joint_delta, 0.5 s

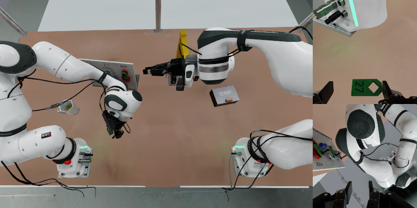R joints 31 -4 24 -129 121 144 88, 324 67 378, 6 97 -24, -73 20 65, 34. L joints 18 55 -68 -143 45 100 142, 106 322 18, -39 58 -72, 86 51 -5, 86. Camera -53 19 935, 36 1 -93, -1 -100 -1

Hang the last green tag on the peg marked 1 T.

R500500500500500500500501 L496504509502500504500501
